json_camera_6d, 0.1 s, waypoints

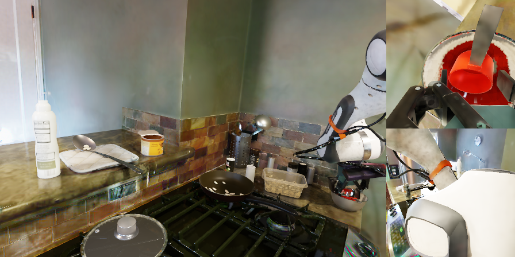R 617 276 882, 19 94 29, -98 15 14, 66. Camera 447, 8 -98 -21
{"arm": {"position": [0.617, 0.276, 0.882], "rotation": [-0.084, 0.311, -0.947, -0.979, 0.152, 0.137], "gripper": 0.066}}

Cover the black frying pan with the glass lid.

{"arm": {"position": [0.613, 0.243, 0.873], "rotation": [-0.089, 0.319, -0.944, -0.978, 0.152, 0.144], "gripper": 0.065}}
